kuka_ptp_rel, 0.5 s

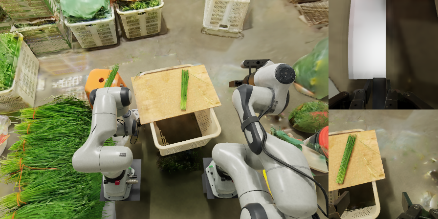R joints -6 -64 -5 -162 -2 126 -9, 350 -360 407, 48 -2 -88, 0 -100 3, 88. L joints 2 79 -5 -116 -1 201 1, 429 267 -311, 12 -7 -99, 1 -100 7, 29. Camera -197 45 1205, 46 -1 -89, -2 -100 0

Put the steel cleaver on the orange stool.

L: PTP_REL {A1 0.87, A2 -0.87, A3 -0.22, A4 -0.58, A5 0.36, A6 -0.83, A7 0.54}
L: GRIP(0.0)
